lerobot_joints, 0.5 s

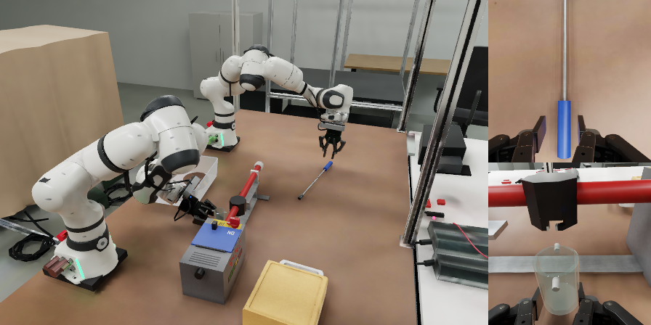R joints 7 57 60 -151 -128 77 156, 279 -168 29, 89 10 -45, 10 -99 -2, 44. L joints -51 54 61 -103 -69 107 142, 610 478 77, -7 -30 -95, -98 21 0, 42. Camera 767 -1175 890, -31 83 -47, 94 35 0
{"right_j1.pos": 7.3, "right_j2.pos": 57.3, "right_j3.pos": 59.6, "right_j4.pos": -150.5, "right_j5.pos": -128.5, "right_j6.pos": 77.4, "right_j7.pos": 155.6, "right_grip.pos": 49, "left_j1.pos": -50.5, "left_j2.pos": 53.8, "left_j3.pos": 61.2, "left_j4.pos": -102.8, "left_j5.pos": -69.3, "left_j6.pos": 106.9, "left_j7.pos": 141.6, "left_grip.pos": 47}

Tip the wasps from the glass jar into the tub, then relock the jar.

{"right_j1.pos": 4.8, "right_j2.pos": 57.5, "right_j3.pos": 58.5, "right_j4.pos": -145.5, "right_j5.pos": -129.6, "right_j6.pos": 80.2, "right_j7.pos": 151.9, "right_grip.pos": 5, "left_j1.pos": -50.5, "left_j2.pos": 53.8, "left_j3.pos": 61.2, "left_j4.pos": -102.8, "left_j5.pos": -69.3, "left_j6.pos": 106.9, "left_j7.pos": 141.6, "left_grip.pos": 47}
